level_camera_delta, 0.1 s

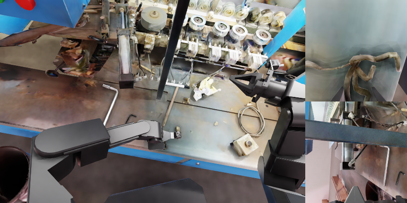R 304 416 303, -81 28 52, 34 94 2, 0. L 94 752 171, 21 98 1, 4 1 -100, 25. Camera 766, 8 89 44, 100 -9 0

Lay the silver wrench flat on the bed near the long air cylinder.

R500500500500500500500 L500499499500500499497
